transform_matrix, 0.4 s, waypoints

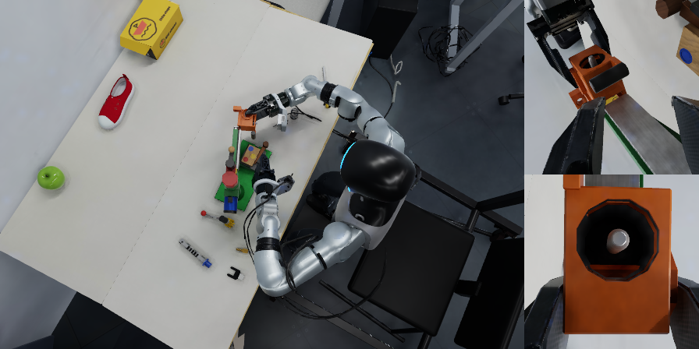R 400 -96 133, 59 81 0, 1 -1 100, 46. L 294 19 145, 50 -75 -44, 3 52 -85, 38. Camera 156 274 1159, 11 -21 -97, -88 -47 0
right matrix: -0.810 0.011 0.586 0.400 0.586 -0.005 0.810 -0.096 0.012 1.000 -0.002 0.133; gripper: 0.046
left matrix: -0.865 0.035 0.501 0.294 -0.411 0.524 -0.746 0.019 -0.288 -0.851 -0.439 0.145; gripper: 0.038

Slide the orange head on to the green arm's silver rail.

right matrix: -0.810 0.010 0.586 0.400 0.586 -0.006 0.810 -0.096 0.012 1.000 -0.001 0.134; gripper: 0.001
left matrix: -0.836 -0.238 0.494 0.278 -0.534 0.150 -0.832 0.038 0.124 -0.960 -0.252 0.142
